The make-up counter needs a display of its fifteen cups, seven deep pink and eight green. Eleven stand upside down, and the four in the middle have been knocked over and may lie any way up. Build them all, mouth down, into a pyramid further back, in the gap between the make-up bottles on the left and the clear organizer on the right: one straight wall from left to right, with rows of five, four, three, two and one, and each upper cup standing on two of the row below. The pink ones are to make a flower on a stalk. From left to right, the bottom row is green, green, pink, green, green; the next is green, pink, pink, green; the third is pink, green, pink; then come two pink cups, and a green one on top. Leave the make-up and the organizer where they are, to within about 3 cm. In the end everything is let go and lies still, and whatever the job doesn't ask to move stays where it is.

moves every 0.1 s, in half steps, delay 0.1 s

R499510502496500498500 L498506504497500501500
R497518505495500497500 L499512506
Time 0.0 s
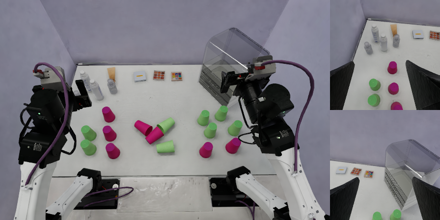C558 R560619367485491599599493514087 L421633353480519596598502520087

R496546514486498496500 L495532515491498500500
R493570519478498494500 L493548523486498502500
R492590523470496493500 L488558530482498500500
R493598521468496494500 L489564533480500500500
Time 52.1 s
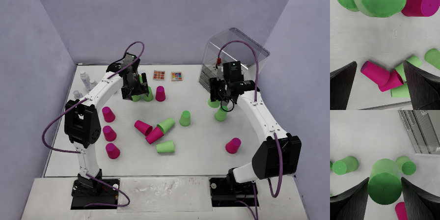C558 R559684388489577563598499518050 L469700396515591540596477515078

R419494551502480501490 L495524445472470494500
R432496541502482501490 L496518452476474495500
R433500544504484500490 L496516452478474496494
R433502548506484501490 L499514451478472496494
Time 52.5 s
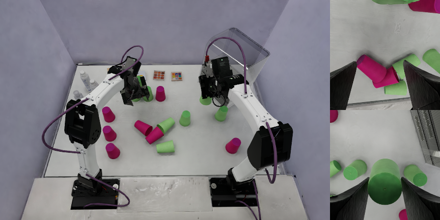C558 R549686393484578560596499527050 L469703392513593534593477527078

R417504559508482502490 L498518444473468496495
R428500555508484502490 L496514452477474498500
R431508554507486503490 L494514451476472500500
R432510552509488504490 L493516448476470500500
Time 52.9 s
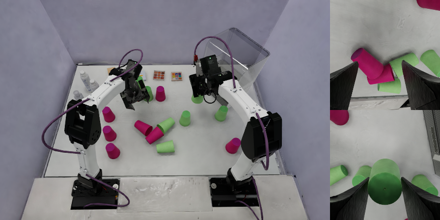C558 R540690398480579557594499534050 L469706388511595528589478540073

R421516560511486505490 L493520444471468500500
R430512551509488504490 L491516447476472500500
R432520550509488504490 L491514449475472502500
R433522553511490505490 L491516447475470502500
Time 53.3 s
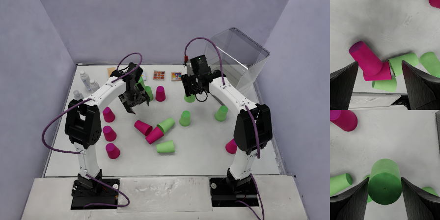C558 R531695402477580556592499539050 L470709384509597522583480552073

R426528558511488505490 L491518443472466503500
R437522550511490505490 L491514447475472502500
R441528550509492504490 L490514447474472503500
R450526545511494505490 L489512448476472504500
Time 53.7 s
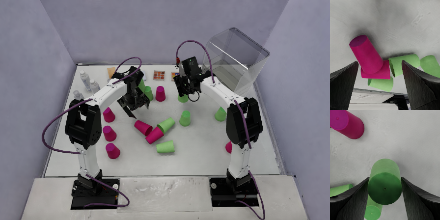C558 R523703407475580555590499543050 L469712380507598516576485563073

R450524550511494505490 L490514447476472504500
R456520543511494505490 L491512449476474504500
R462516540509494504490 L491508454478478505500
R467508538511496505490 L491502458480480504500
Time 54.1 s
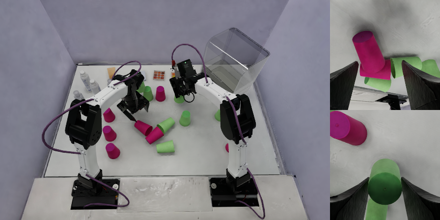C558 R519709410473580554589499545050 L469714376504599511569489572073

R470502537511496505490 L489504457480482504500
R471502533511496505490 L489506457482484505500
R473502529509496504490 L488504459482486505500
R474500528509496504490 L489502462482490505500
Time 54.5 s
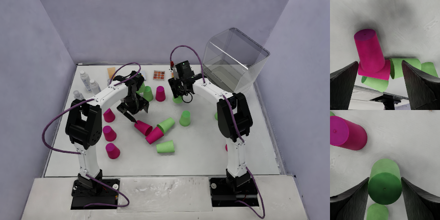C558 R517712413473579555589499545050 L469715375503600508564491576073

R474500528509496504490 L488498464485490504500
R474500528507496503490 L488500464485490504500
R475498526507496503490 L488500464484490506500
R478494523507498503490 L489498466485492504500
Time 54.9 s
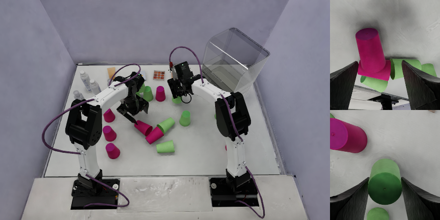C558 R516715414473579555589499546050 L469716374503600507561493579073

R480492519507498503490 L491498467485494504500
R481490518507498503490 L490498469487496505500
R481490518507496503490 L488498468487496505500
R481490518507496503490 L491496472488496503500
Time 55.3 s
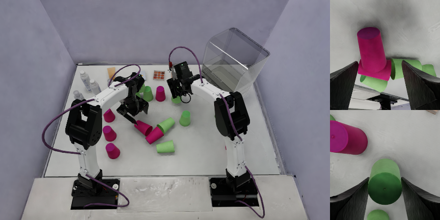C558 R516715414472579555589499546050 L469716373502600506560494580073

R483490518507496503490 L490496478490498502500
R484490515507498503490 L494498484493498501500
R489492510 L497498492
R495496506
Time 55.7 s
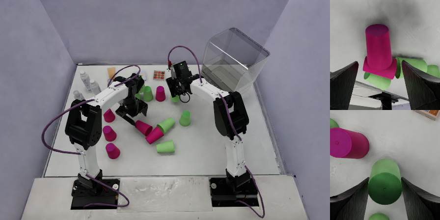C558 R514714416471577557589499546050 L468715370500600501559499581073

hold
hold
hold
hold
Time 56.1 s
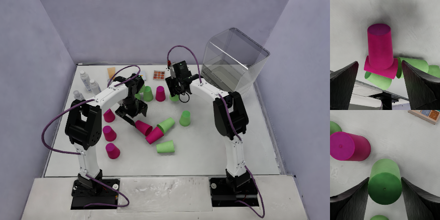C558 R513714417470576558588499547050 L468715370500600500559500581073

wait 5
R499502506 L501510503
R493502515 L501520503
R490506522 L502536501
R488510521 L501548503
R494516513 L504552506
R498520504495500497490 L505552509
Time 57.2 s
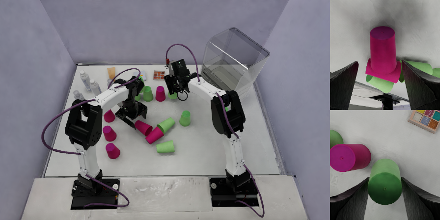C558 R511714421470575559588499547050 L467719368500600499559501581073

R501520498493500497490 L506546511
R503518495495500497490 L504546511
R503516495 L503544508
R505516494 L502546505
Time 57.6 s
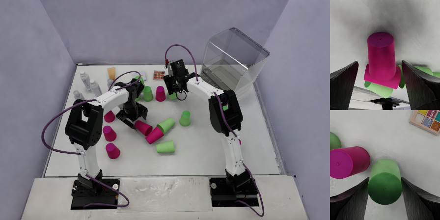C558 R510717422470575558588499547050 L467722369501600502559498581073

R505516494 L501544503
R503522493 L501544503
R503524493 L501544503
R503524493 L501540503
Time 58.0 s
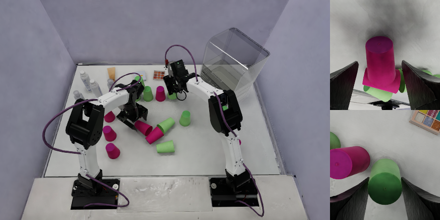C558 R510717422470576558588499547050 L468725369501600502559497581073

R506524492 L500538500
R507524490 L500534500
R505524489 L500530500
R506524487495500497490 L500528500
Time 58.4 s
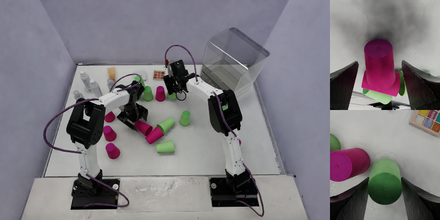C558 R510717423470575559588499547050 L468726370501600503559497581073

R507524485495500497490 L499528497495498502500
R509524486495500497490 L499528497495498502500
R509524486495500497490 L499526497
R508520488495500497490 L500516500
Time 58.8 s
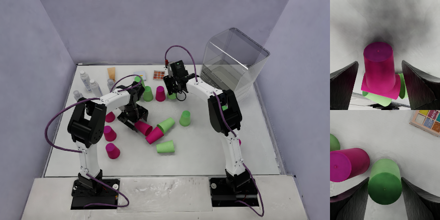C558 R510719422470575559588499547050 L468729369501600501559499581073

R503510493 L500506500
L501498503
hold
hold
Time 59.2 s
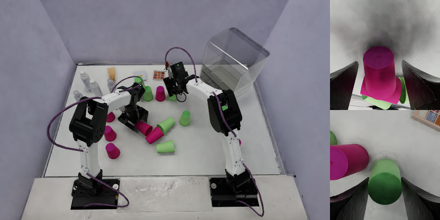C558 R511720421471576557588499547050 L468730369500600500558500581073

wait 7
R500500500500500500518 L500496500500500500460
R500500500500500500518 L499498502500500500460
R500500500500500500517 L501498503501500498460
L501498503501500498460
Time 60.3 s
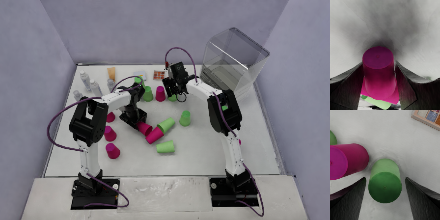C558 R511720421471576557588499547065 L468730369500600500558500581048

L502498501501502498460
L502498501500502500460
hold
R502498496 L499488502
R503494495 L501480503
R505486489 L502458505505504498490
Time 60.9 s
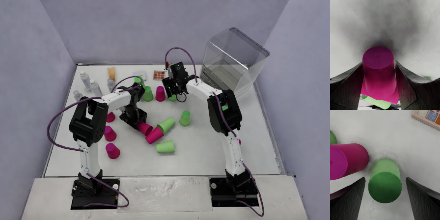C558 R511721421471577557588499547066 L468730369501600500558499581049

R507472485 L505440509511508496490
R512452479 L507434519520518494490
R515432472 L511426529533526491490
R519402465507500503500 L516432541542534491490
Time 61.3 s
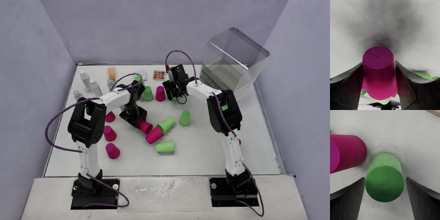C558 R513724418472579554588499547066 L468726371502600503560496580049

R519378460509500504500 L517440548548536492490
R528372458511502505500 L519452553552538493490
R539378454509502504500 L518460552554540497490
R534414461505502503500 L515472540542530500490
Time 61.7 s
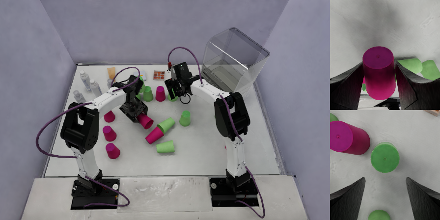C558 R515713413471578556588499547066 L471718376510597521570478569049

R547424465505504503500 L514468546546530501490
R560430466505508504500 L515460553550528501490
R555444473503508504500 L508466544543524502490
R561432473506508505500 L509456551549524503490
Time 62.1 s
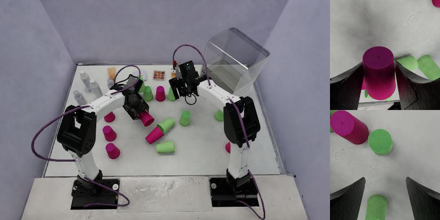C558 R521706408472577557589499545066 L472715380515593534577468555049

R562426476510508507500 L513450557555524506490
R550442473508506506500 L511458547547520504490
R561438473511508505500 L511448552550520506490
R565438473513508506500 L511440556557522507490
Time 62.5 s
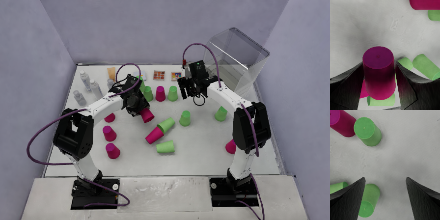C558 R530700405474576560591499541066 L474712384519586547582460541049

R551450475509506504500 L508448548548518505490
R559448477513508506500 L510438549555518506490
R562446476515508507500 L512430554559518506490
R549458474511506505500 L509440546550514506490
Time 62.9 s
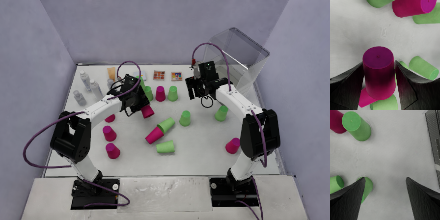C558 R539696401476574563593499536066 L475708389522578559585455527049

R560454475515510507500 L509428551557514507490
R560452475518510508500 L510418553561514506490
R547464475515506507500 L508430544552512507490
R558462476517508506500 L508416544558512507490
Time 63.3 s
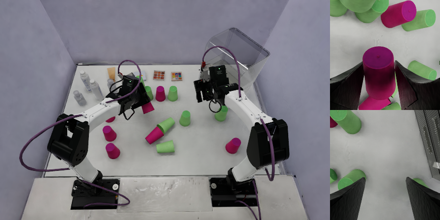C558 R549695396479573566595499531066 L475703393525567570588454513049

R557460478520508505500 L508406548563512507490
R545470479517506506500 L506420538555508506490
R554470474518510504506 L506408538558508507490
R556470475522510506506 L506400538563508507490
